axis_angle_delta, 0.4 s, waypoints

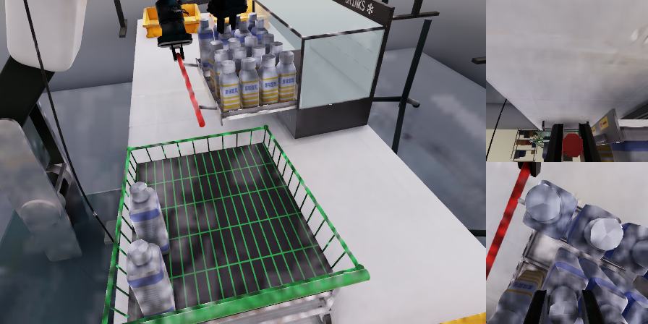R 357 63 259, -10 18 -98, 88 48 0, 35. L 204 201 130, 3 -57 -82, 100 6 0, 15. Camera 195 -957 575, 15 76 -63, 98 -21 -3

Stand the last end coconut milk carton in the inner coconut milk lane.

right position: -0.1 -5.4 4.0; rotation: -0.01 -0.02 -1.00 11.4
left position: 0.0 0.0 0.0; rotation: 0.64 0.76 -0.09 0.1; gripper: 0.0
